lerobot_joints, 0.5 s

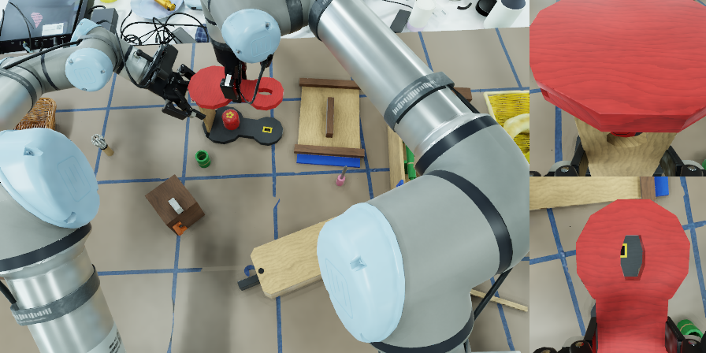R joints 114 -42 45 -93 -91 126, 691 69 179, 0 -1 -100, -98 22 0, 57. L joints -81 -137 -70 -88 45 122, 717 169 87, -17 -74 -65, -98 22 0, 64. Camera 174 -3 817, 41 3 -91, -3 -100 -4
{"right_j1.pos": 113.6, "right_j2.pos": -41.9, "right_j3.pos": 44.6, "right_j4.pos": -93.2, "right_j5.pos": -91.4, "right_j6.pos": 125.8, "right_grip.pos": 65, "left_j1.pos": -80.6, "left_j2.pos": -136.7, "left_j3.pos": -70.0, "left_j4.pos": -87.5, "left_j5.pos": 45.1, "left_j6.pos": 122.5, "left_grip.pos": 73}

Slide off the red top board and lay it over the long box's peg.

{"right_j1.pos": 114.8, "right_j2.pos": -45.4, "right_j3.pos": 50.6, "right_j4.pos": -95.6, "right_j5.pos": -91.4, "right_j6.pos": 126.9, "right_grip.pos": 19, "left_j1.pos": -80.6, "left_j2.pos": -136.7, "left_j3.pos": -70.0, "left_j4.pos": -87.6, "left_j5.pos": 45.2, "left_j6.pos": 122.5, "left_grip.pos": 27}
